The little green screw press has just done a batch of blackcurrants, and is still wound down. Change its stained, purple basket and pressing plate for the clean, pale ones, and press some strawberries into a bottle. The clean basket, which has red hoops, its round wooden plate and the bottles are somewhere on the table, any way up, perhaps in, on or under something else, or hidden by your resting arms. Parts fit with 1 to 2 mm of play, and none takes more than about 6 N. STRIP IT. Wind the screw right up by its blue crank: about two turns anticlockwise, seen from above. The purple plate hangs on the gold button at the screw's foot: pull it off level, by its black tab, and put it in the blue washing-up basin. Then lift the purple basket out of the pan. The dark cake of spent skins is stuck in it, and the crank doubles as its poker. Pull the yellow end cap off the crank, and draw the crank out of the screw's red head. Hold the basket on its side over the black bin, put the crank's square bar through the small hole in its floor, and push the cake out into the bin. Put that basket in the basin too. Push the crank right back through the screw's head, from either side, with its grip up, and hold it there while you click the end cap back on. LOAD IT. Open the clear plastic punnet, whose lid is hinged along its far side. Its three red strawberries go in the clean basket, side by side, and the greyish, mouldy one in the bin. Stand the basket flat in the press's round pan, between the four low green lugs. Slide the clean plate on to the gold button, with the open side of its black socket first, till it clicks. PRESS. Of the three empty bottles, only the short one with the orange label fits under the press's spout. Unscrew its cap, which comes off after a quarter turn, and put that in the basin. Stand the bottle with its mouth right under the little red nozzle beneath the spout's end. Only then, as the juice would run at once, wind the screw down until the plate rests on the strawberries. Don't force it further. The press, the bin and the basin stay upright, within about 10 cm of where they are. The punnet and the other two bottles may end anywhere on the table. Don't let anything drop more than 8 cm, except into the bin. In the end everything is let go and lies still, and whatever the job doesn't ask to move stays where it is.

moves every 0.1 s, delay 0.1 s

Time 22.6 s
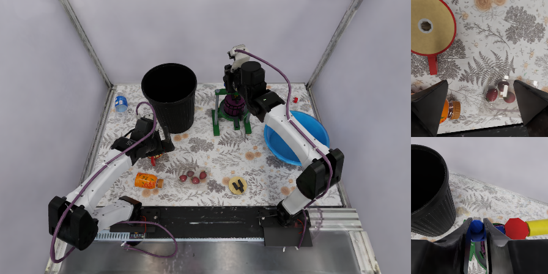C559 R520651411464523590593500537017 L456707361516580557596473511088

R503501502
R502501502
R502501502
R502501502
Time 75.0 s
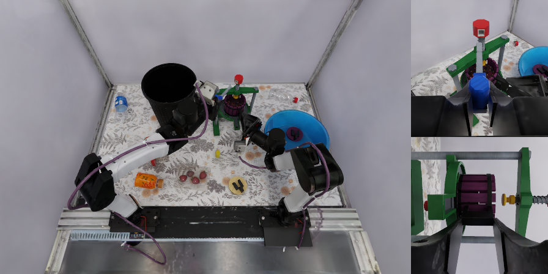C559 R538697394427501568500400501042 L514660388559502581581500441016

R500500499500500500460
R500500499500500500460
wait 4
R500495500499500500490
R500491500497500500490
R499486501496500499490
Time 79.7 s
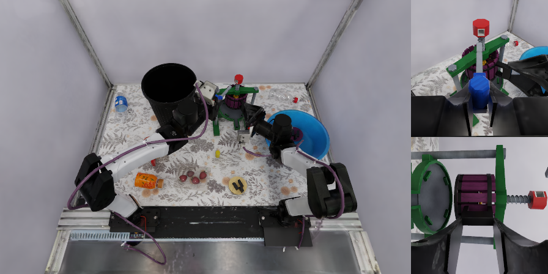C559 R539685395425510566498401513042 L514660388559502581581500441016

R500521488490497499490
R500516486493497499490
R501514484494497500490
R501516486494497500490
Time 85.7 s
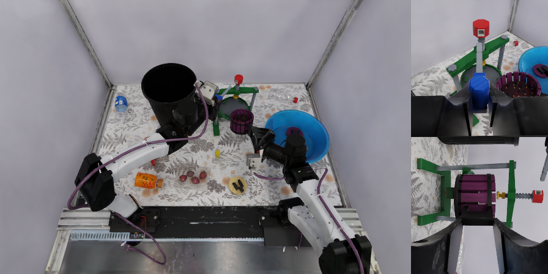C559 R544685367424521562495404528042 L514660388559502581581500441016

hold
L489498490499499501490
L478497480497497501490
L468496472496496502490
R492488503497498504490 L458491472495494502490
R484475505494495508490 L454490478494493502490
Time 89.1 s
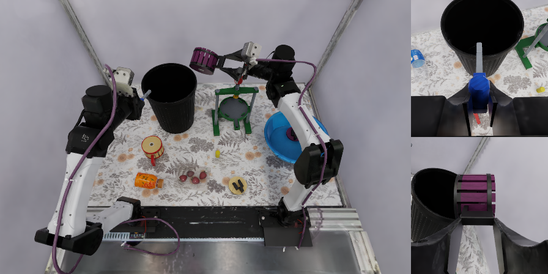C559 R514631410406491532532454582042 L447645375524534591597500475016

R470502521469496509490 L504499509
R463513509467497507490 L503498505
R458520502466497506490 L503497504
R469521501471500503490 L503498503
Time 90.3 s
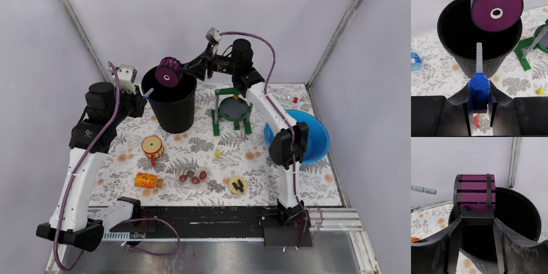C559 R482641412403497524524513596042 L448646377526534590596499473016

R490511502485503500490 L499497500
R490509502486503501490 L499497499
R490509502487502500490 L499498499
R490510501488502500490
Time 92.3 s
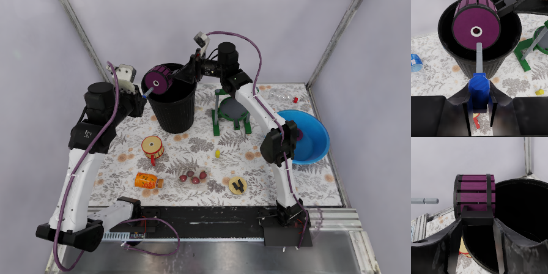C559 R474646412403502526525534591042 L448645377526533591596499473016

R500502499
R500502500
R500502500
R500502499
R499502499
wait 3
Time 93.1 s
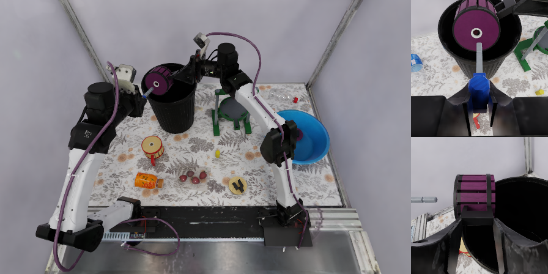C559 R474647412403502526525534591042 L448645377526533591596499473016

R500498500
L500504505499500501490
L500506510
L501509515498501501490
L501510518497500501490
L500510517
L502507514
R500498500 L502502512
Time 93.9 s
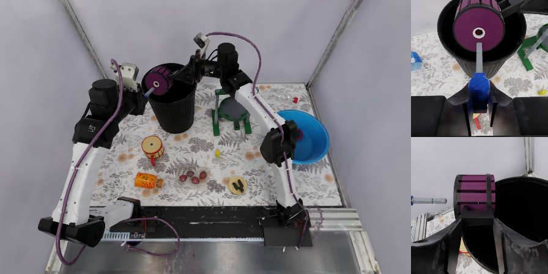C559 R474647412403502526525534591042 L448648381525537590597499474016

L502501511
L502503513
L503504514
L503504513
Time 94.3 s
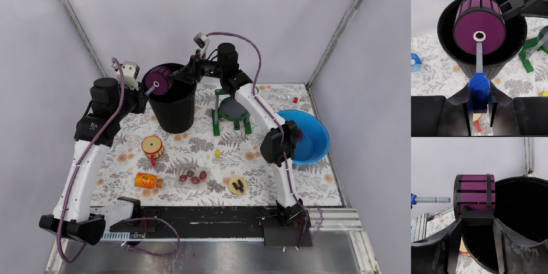C559 R474647412403502526525534591042 L448648383525536590597499474016

L502504510
L501503508
L501502506
L501502505
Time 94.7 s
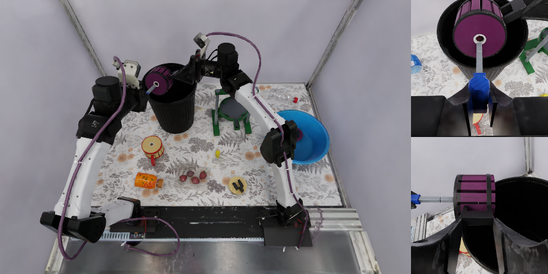C559 R474647412403502526525534591042 L449648384525536590597499474016

L501503505
L501503505
L501503505
L501503503
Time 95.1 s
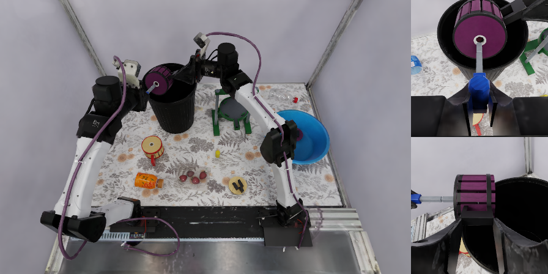C559 R474647412403502526525534591042 L449649385524535590597500474016

L501502501
hold
hold
hold
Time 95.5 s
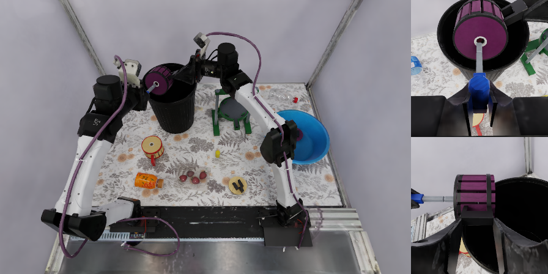C559 R474647412403502526525534591042 L449649385525535590596500474016

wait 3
L501502501
L502502503
L502503505
L502503507
L503505508
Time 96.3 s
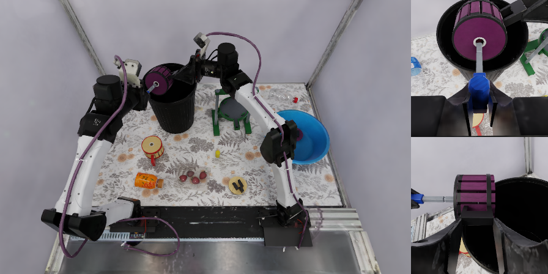C559 R474647412403502526525534591042 L449649386525535590596500473016

L503505509
L503505509
L504505510
L504505510
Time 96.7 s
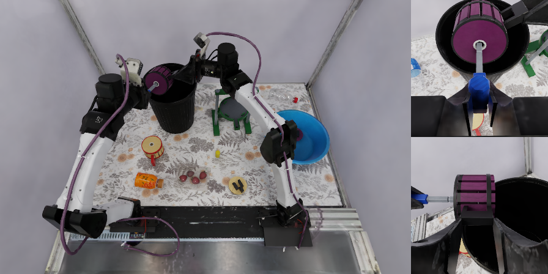C559 R474647412404502526525534591042 L450650388525535590596500473016

L503505509
R500499498 L503504507
R500500497 L502504504
R499500497 L502504504
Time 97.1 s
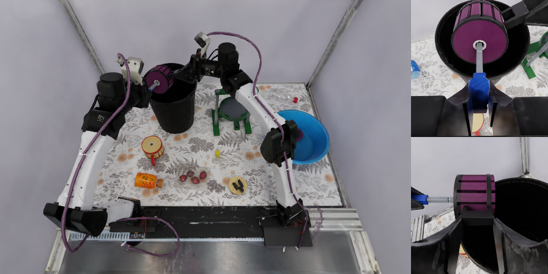C559 R474647413404502528527534590042 L450650389526535590596499473016

R499500497 L502504503
R499500497 L502504503
R499499497 L501504503
R499499496 L501503503
R499499496 L501503501
R500498496 L500502500
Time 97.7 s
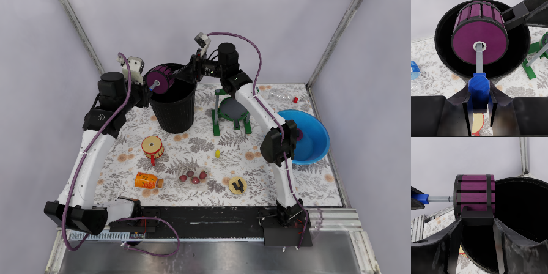C559 R474647413404502528527534590042 L450650390526535590596499473016

R499498496 L500502500
R499498496
R499498496 L499502499
R499498496 L499502499
R500498497
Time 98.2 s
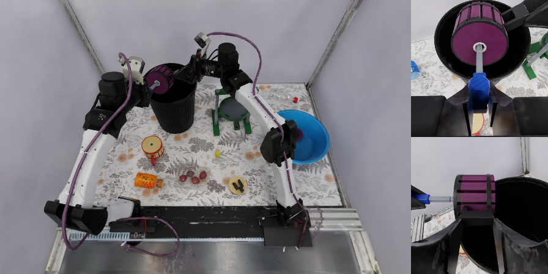C559 R474647413404502527526534590042 L451650390526535590596500473016

R500498497
R500498498
R500498498
R500498499
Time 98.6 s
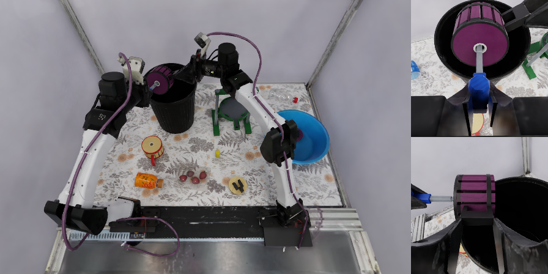C559 R474647412403502526525534591042 L451651390525535590596500473016

R500498499
R500498499
R500498499
R500498499
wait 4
L501502503
L502503506
L503503509
L503504513
L504506517
L505506520
R500498500 L505505520
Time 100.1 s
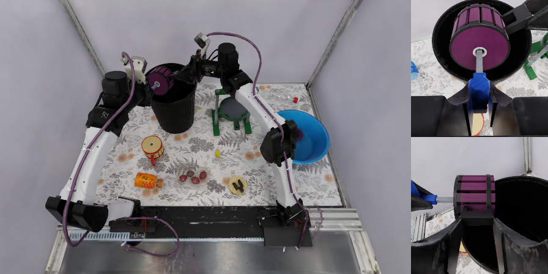C559 R474647412403503526525534590042 L452652393526536590596500473016

R500498500 L504503519
R500497500 L504502517
R500497500 L502500512
R500497500 L502499511
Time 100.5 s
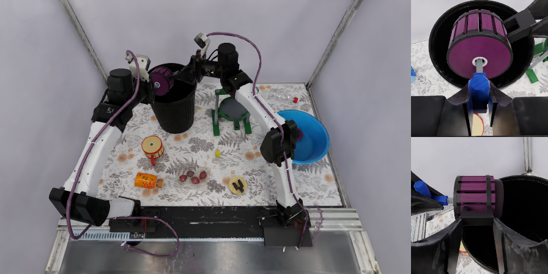C559 R474648412403503526525535590042 L453655397526536589596500472016

R500497500 L501499511
R500497500 L502499513
R501497501 L502499513
R504498507501504500490 L502495510
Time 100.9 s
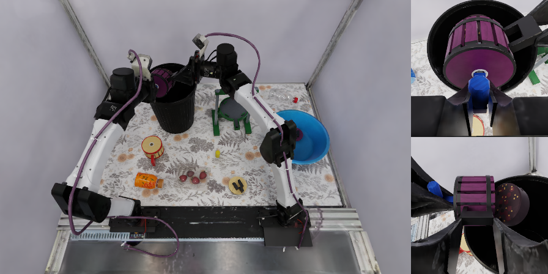C559 R473647411403503524524535591042 L453656400525537589596500473016

R505498506 L502494507
R504498504 L501494506
R504498503 L501494504
R503498502 L501494504
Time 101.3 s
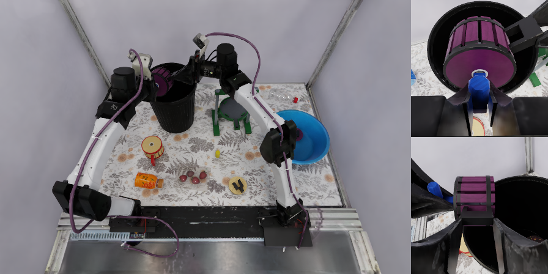C559 R473647411403503525525535591042 L454656400525536590596500473016

R502498502 L501494504
R501499501 L501494503
L501495501
L500495499
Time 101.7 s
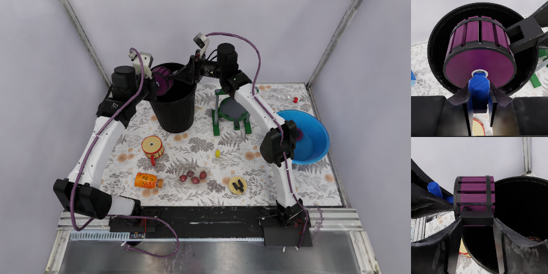C559 R473647412404502527526534590042 L454656402525536590596500473016

L500496499
L500497499
R500502499 L500498499
R500503499
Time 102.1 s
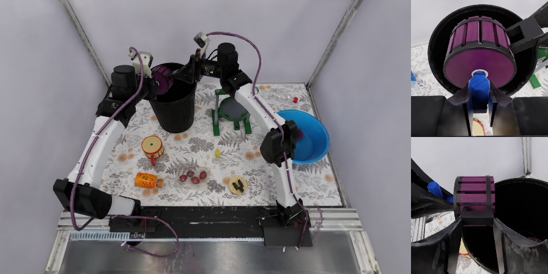C559 R474646412404502527526534590042 L454655402525536590596500473016

R500503499
R500503499 L498497494
R500503499 L496495488501501500490
R500503499 L494493482
R500503499 L493492477
R500504502 L491492475
R500508506 L490494475
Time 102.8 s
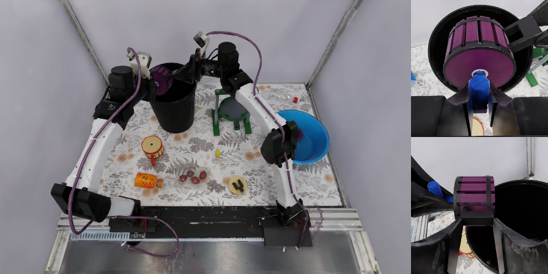C559 R473643409403500523522532592042 L454652398527535590596499472016

R500513509498503498490 L490497475
R500514511497503498490 L490499476
R500513510497503498490 L491499476
R500513510498503498490 L490499476
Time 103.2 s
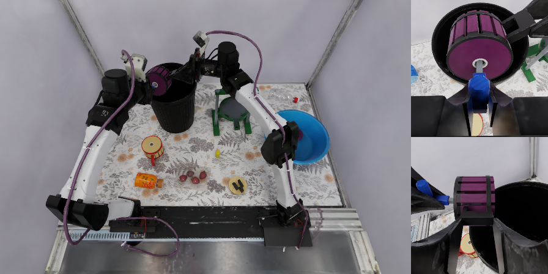C559 R473643409403500523522532592042 L452650391527535590596499472016

R500513509498502498490 L491499478
R500512508498502499490 L492500480
R500512507 L493501483
R499511506 L495503487
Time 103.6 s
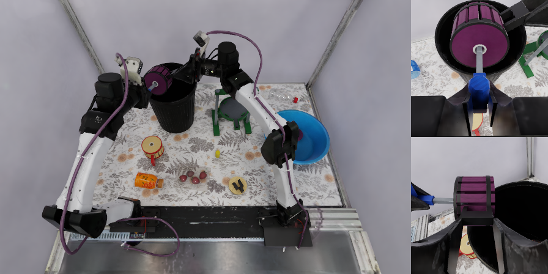C559 R473643410403500525524533591042 L450648386526534590596499472016

R499511504 L495503489
R499509503 L495502489
R499506500 L495500488
R498502499 L495498487
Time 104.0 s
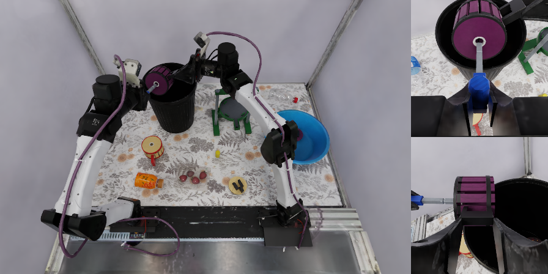C559 R474646411404502526525534591042 L449648384526536590596499473016

R498501498 L496497488
R499498498 L497498491
R499497498 L498499494
R499497498 L499500496
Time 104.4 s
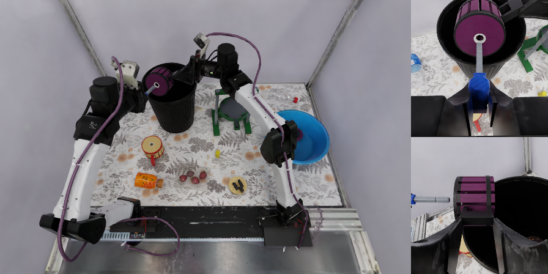C559 R474647412404502526525534590042 L448648382525536590596499473016

R499497498 L499500497
R499497498 L499500497
R499498498 L499500498
R499498498
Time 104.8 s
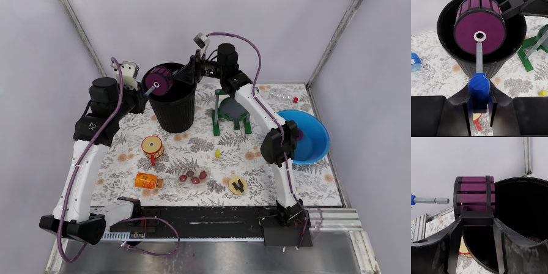C559 R473647412404502526525534591042 L448648381525536590596499473016

R499498498 L501498501
R499499498 L502498502
R499499498 L502498502
R499499498 L502498502
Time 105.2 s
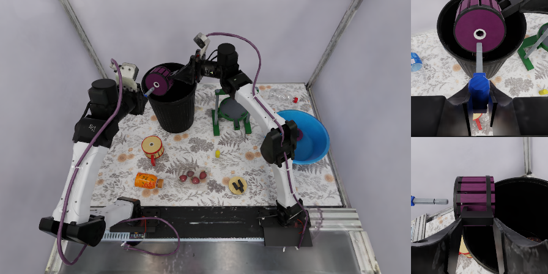C559 R473647412404502526525534591042 L448648381526536590596500472016

R499499499 L501498501
R500499499
hold
hold
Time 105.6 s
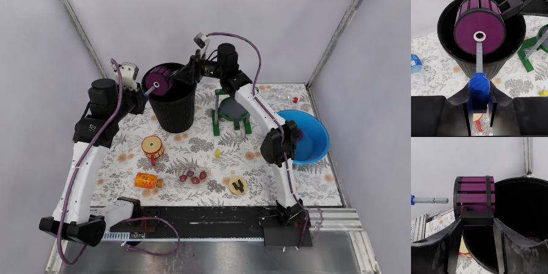C559 R473647412404502526525534591042 L448648381526535590596500472016

hold
R513493505501503501490
R526487510502507502490
R537481514503510504490
R536476511504509504490
R541461510507510506490 L515503501502502499490
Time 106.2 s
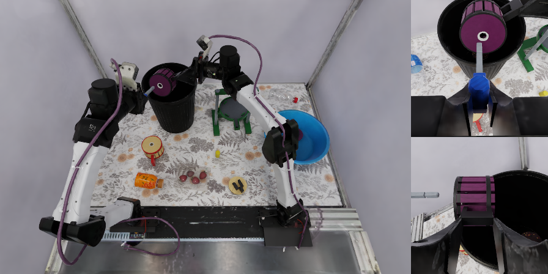C559 R479651416405503531530536588042 L448648381526535590596500472016

R541452508509511507490 L529505502504504498490
R544453508508512507490 L540507503506506496490
R536461506507510506490 L529502503506503496490
R538464509506511506490 L525498506508500495490
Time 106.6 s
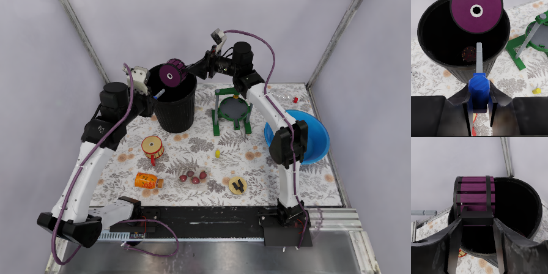C559 R490642419408497539536532588042 L460652381536534587593500462016

R539467511505512506490 L526494507510499494490
R543467513505513506490 L535497506510501493490
R537469509505511505490 L527496505508501494490
R539465509506512506490 L526495507508500493490
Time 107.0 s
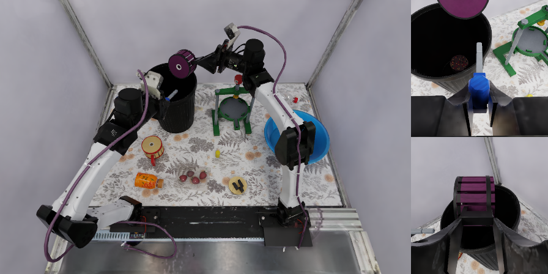C559 R500638424412493547543531585042 L470654381542527587590500457016

R540464508506512506490 L528495509509499493490
R544463509506513507490 L538501509509501493490
R537467507505511506490 L530503508506501494490
R540467508505512506490 L529503511506500494490
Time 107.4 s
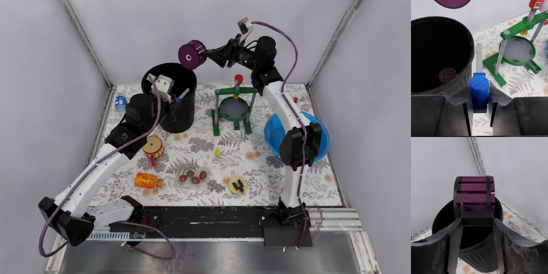C559 R510633428417488555549529582042 L481655381547518586588500452016

R540467507505513505490 L529500511507500493490
R545466508505514506490 L538500509509502493490
R538469505505512505490 L531502507506502494490
R542471502504513504490 L530502508506501494490
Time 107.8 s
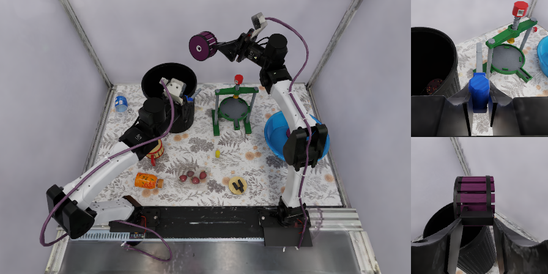C559 R520629431423484562556529578042 L491657382552512585585499448016

R544474499502513502490 L532500508507501493490
R550476498501514501490 L539501508509503493490
R542477497501512501490 L531503506506502495490
R543486493498512498490 L530504507507502495490
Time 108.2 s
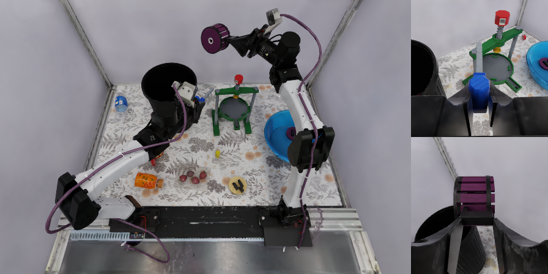C559 R532623432430481568563527573042 L502659383557505582582498443016

R542496488494512495490 L531500508508502494490
R546504485491513493490 L538500508509503494490
R539503487493511494490 L531503506506502496490
R539506483492511492490 L521502509505500497490
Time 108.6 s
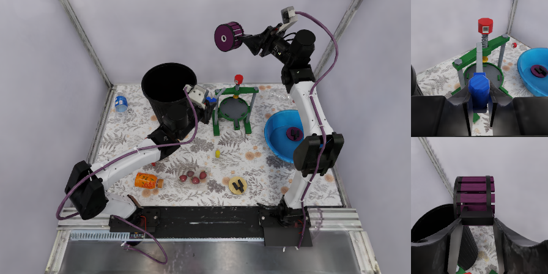C559 R543623430435487575570528565042 L512661385561498579579498439016

R537512480490510490490 L512495513504498497490
R539519477488511488490 L510492517504497497490
R544521474487511486490 L509493517503497498490
R544523472486511485490 L508489516503497498490
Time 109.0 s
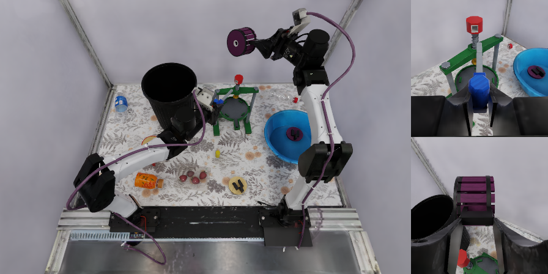C559 R553625425441498581578526557042 L516664387562497579579499438016

R542524472486510486490 L505484514503498497490
R541525471485510486490 L504482514503498497490
R541523469486509485490 L503484514503497497490
R540519468487509485490 L503487515502497498490
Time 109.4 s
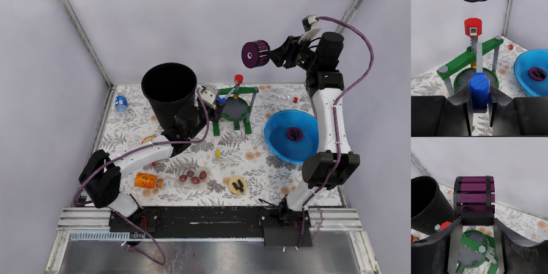C559 R564633419449516585585524547042 L518663389562496579579499438016

R540515466488509485490 L502489513502497498490
R540513463488508485490 L500488511502497498490
R538512463488508485490 L498488509502497498490
R539514463488507485490 L497488509502497498490
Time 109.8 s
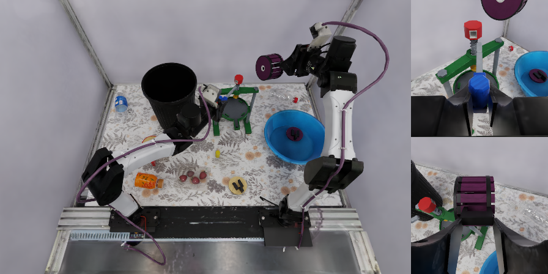C559 R575638413458530586591519538042 L519663390562496579579499438016

R538516462487507485490 L497488509502497498490
R537517462487507486490 L497488509502497498490
R537516462487507485490 L498489507502498498490
R537515461487507485490 L499494505
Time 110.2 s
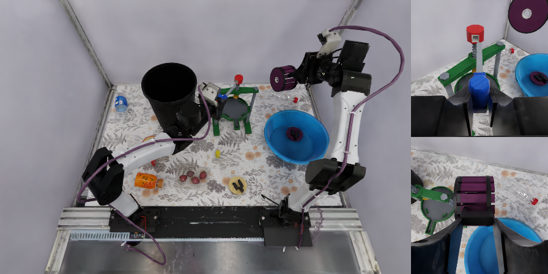C559 R586643406469544584595512529042 L519661392561494579579499439016

R536514462487507485490 L500499502
R536516462486507486490
R536519462485507486490
R533520464486506487490
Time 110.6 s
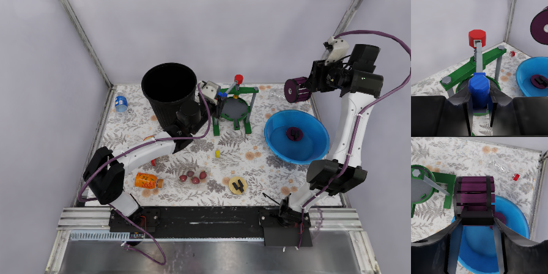C559 R598648397483558580598501519042 L519660392560493579580499439016

R529527466483505487490
R525533469481505488490
R518533472482504490490
R510542477479503493490
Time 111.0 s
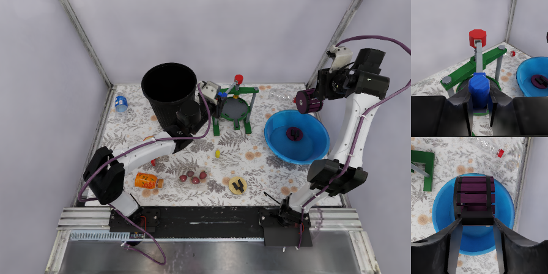C559 R606655392495569572599492514042 L519660392560493580580499440016

R503548481478502495490
R498548485478501496490
R491552490478500498490
R486552494478500500490
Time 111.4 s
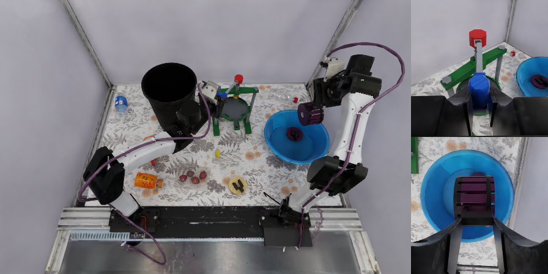C559 R607667389499580560599490514042 L519660392560493580580499440016

R484554496478500501490
R488540495483501501490
R488540495483502502490
R487540496483502502490
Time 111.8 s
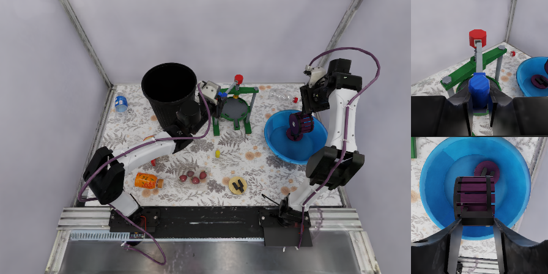C559 R602679391498588548598493518042 L519660392560493580580499440016

R483546498481502502490
R485540497483501502490
R486541496484502502490
R489538495485502501490
